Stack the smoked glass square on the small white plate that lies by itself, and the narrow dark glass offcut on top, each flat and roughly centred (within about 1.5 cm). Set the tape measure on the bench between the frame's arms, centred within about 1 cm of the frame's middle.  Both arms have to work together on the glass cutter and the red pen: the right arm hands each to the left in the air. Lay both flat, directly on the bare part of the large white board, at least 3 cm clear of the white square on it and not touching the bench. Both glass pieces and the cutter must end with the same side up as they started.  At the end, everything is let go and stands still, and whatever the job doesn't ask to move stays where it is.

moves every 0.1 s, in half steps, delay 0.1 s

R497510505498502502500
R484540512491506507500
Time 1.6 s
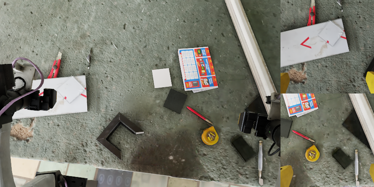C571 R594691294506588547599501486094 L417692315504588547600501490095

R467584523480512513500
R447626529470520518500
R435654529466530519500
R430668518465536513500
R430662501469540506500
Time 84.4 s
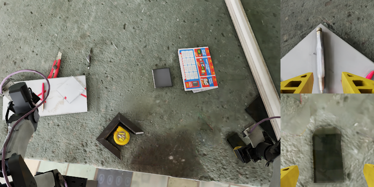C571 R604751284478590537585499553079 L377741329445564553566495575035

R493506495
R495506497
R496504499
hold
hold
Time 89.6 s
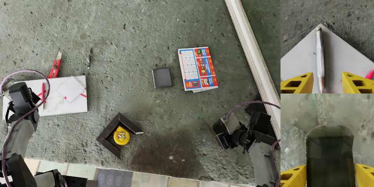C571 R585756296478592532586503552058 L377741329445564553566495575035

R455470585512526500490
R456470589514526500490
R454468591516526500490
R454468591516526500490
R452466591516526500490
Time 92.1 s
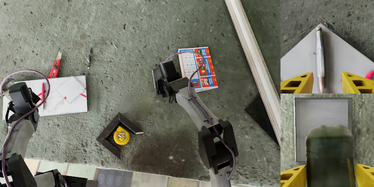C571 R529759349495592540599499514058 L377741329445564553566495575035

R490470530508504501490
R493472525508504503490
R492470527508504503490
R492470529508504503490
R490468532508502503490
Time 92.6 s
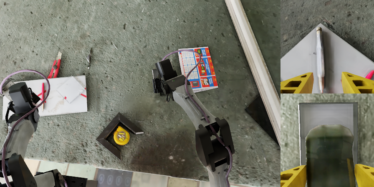C571 R527759350496592539599498513058 L377741329445564553566495575035

R492468527508502503490
R497470521508502501490
R498470518508502501490
R500470518508502503490
R501470520508502503490
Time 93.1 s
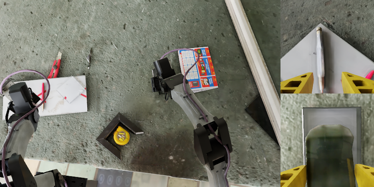C571 R525759351496592539599498513058 L377741329445564553566495575035

R501470520508502503490
R501472520508502503490
R504480514506502501490
R503488508
R503492504
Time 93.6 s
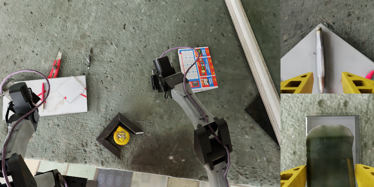C571 R525756353496591542599499513058 L377741329445564553566495575035

R501492504
R500492502
R500494502
R500494502
R500494502
R500494502
R500494502
R500496502
R500496500
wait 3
R502502512
R503508522
R506518531502500500490
R510542531499500496490
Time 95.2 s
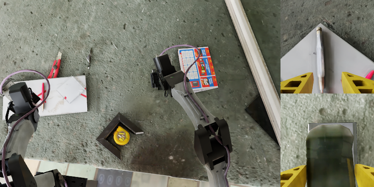C571 R524753356495589545599499512058 L377741329445564553566495575035

R511566519495500495490
R508570511493498495490
R503556508495498497490
R501544508
R501536506
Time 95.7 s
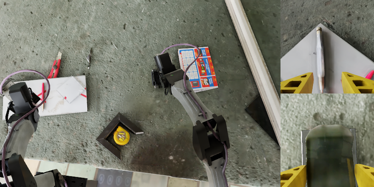C571 R526758359496589545599499511058 L377741329445564553566495575035

R503536504
R502538502497498496516
R504540499495498497516
R504540499495498497512
R505540495493498495500
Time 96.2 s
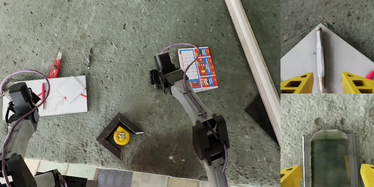C571 R525758360496588547599499511072 L377741329445564553566495575035

R505532493494498497500
R505518493
R498490500
R491468507
R491438507
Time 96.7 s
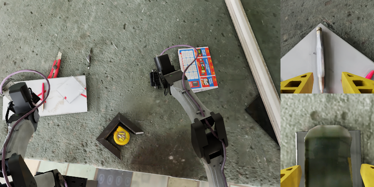C571 R526762360497590544599498512072 L377741329445564553566495575035

R492416501
R497410492
R500414484
R502420482
R501428480494500497500
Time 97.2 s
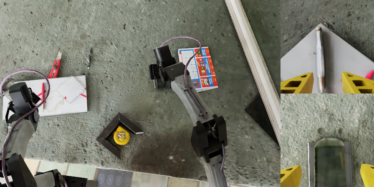C571 R524748363496588547599498512072 L377741329445564553566495575035

R503446479494500497500
R501458480494500497500
R501482480492500497500
R500494482492498497500
R498498486494498499500
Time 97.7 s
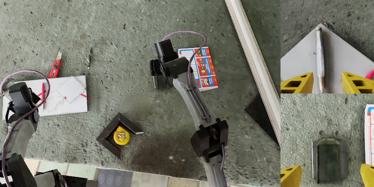C571 R525739362496589546599498512072 L377741329445564553566495575035

R498498488
R497496490
R497496490
R495494493
R495494495
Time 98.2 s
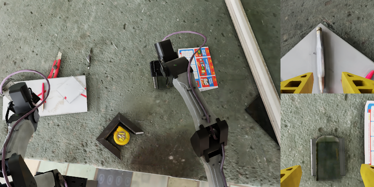C571 R525739361497590544599497512072 L377741329445564553566495575035

R495492497
R496494501
R496494501
R498494502
R498496502
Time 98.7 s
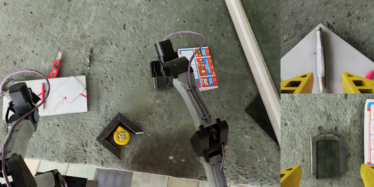C571 R525739361497590544599497512072 L377741329445564553566495575035

hold
hold
hold
hold
hold
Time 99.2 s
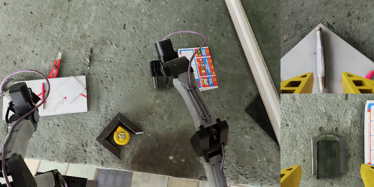C571 R525738361497590544599498512072 L377741329445564553566495575035

hold
hold
hold
hold
hold
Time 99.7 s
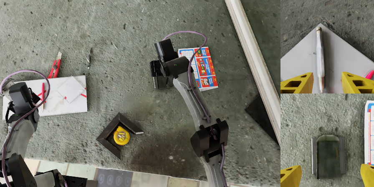C571 R525738361497590544599498512072 L377741329445564553566495575035

hold
hold
hold
hold
hold
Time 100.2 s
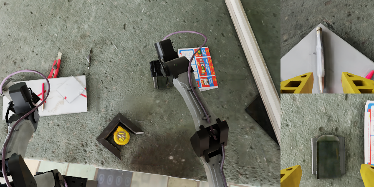C571 R525738361497590544599498512072 L377741329445564553566495575035

done
